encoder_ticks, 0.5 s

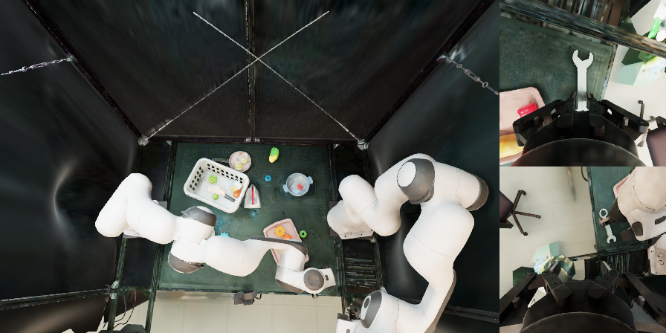R joints 43 -18 40 -146 15 131 33, -421 -372 221, 0 0 -100, 98 -20 0, 85. L joints -31 61 11 -68 -13 137 -72, -281 -285 23, -6 -16 -99, -97 -20 9, 19. Camera -232 -28 1377, 35 1 -94, 0 -100 -1
2533,1843,2502,386,2222,3537,2423,85,1695,2738,2170,1273,1898,3612,1231,19

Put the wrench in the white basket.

2533,1843,2502,386,2222,3537,2423,85,1691,2656,2178,1212,1908,3559,1258,0
